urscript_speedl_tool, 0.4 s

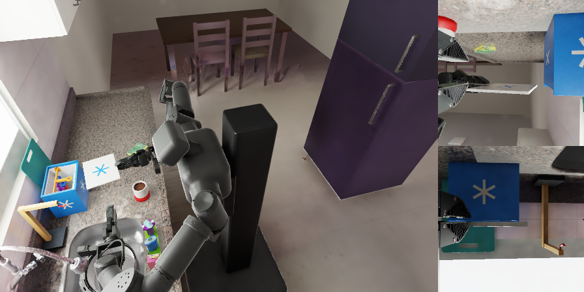R -522 992 904, -90 0 -45, 0 -100 0, 6. L -491 1034 672, -28 0 96, 0 -100 0, 32. Camera 1164, 0 69 73, 100 0 0

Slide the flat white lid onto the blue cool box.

speedl(in_tool([-0.005, 0.002, 0.023, -0.01, -0.29, -0.01]), a=5) # right
rq_move(255) # right
speedl(in_tool([0.000, 0.000, 0.000, 0.00, 0.00, 0.00]), a=5) # left
rq_move(180) # left
